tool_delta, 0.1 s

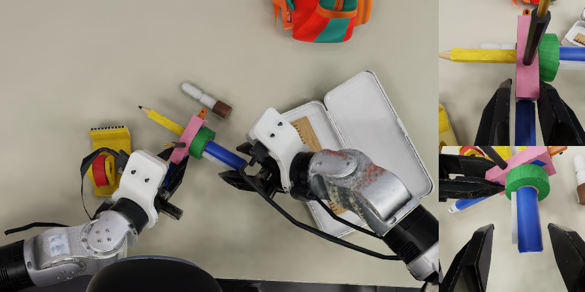R 22 827 216, -77 56 28, 50 28 82, 44. L -58 842 229, 50 38 78, 85 -4 -53, 17. Camera 913, 0 96 28, 100 0 0

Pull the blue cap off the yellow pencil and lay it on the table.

R498504513499502496499 L500500500500500500483
